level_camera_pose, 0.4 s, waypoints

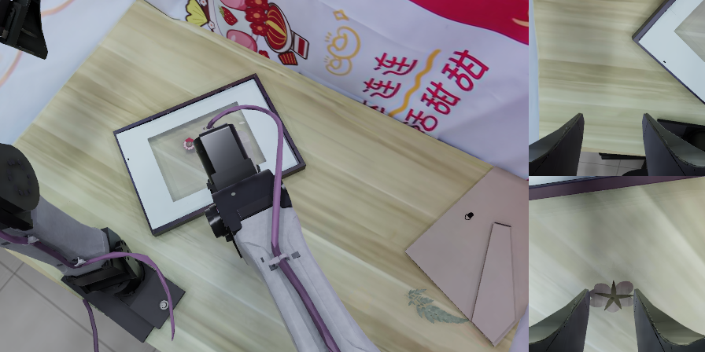R -31 631 127, -10 96 26, 95 2 30, 31. L -325 429 337, 15 93 33, 92 -1 -40, 42. Camera 699, 0 95 31, 100 0 0
R492658282490596526595502530031 L419607334515593533592499460042

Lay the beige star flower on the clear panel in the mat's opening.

R467653307489592537596500528000
